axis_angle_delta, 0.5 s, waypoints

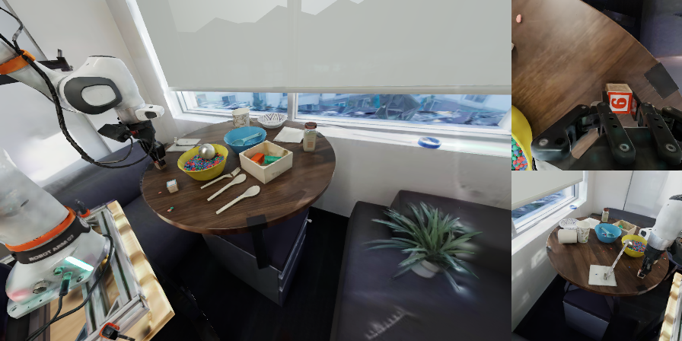R 319 97 34, 0 0 -100, -21 98 0, 30. Camera 215 -587 373, 52 60 -60, 70 -71 -10

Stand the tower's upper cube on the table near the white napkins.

position: 0.2 0.7 -0.9; rotation: 0.12 0.08 -0.99 1.3; gripper: 0.0
